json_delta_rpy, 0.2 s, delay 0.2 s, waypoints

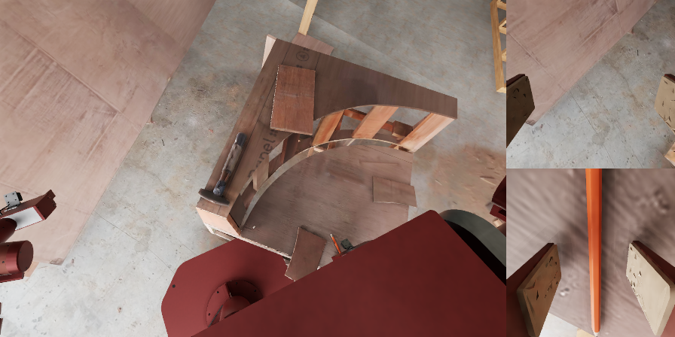R 38 -434 -218, 0 0 -100, -4 -100 0, 40. L 566 397 -29, 67 0 -74, 1 -100 1, 74. Base. Head -25 68. Camera 170 -36 693, 32 -24 -92, -41 -91 9

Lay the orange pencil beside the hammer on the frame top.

{"right": {"position": {"x": 0.0, "y": 0.0, "z": -2.0}, "rotation": {"roll": -0.7, "pitch": -0.3, "yaw": 0.4}, "grip": 0.53}, "left": {"position": {"x": -1.0, "y": 0.5, "z": -0.7}}, "head": {"pan": 0.3, "tilt": -0.2}}
